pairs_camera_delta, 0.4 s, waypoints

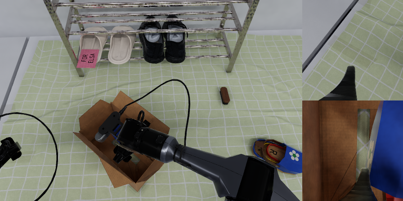R -61 134 726, -6 27 96, 62 -74 25, 63. L -398 136 586, -36 -6 93, 83 -47 29, 80. Camera 777, 0 -54 -84

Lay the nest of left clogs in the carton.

R: position x=+7 y=+3 z=+7 rotation rx=-0.2 ry=+0.0 rz=+0.9 grip=-41 | L: position x=+0 y=+0 z=+0 grip=+1
